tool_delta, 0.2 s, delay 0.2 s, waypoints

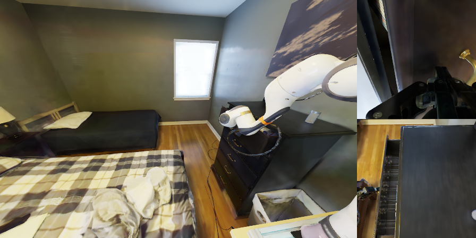R 526 434 752, 69 45 57, -49 87 -8, 0. Camera 353, 1 46 89, 100 -2 0

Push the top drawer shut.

R528457557500498502501
